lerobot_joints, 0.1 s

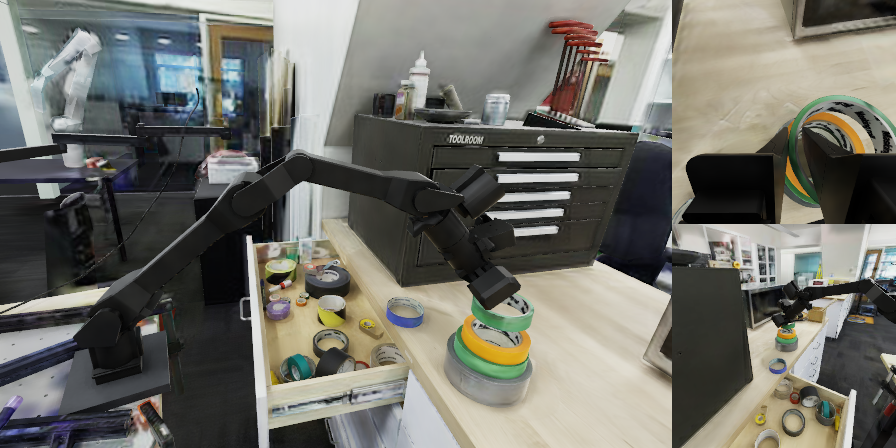R joints -20 138 126 -34 3 3, 594 -222 151, 62 -28 -73, -41 -91 0, 11. Camera 96 -539 459, 45 82 -35, 88 -46 5
{"j1.pos": -19.6, "j2.pos": 138.3, "j3.pos": 125.8, "j4.pos": -34.2, "j5.pos": 3.1, "j6.pos": 3.1, "grip.pos": 12}

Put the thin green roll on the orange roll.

{"j1.pos": -20.0, "j2.pos": 138.1, "j3.pos": 125.5, "j4.pos": -34.0, "j5.pos": 2.7, "j6.pos": 3.1, "grip.pos": 0}
